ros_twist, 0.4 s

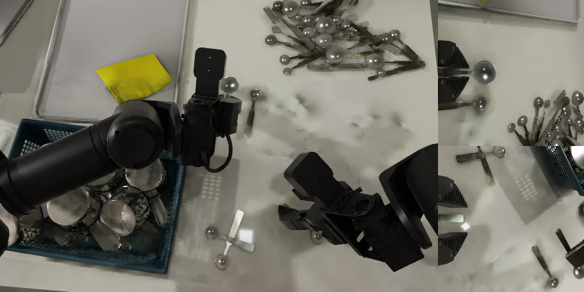R 301 -89 59, 25 31 -92, 79 -61 1, 37. L 506 53 47, 56 -9 -83, -10 -99 4, 12. Camera 154 39 782, 33 3 -95, 8 -100 0

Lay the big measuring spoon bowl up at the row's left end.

right_twist: {linear: {x: -0.002, y: 0.004, z: -0.009}, angular: {x: -0.08, y: 0.07, z: -0.04}}
right_gripper: {position: 0.037}
left_twist: {linear: {x: -0.001, y: -0.001, z: -0.006}, angular: {x: 0.09, y: -0.08, z: -0.07}}
left_gripper: {position: 0.000}
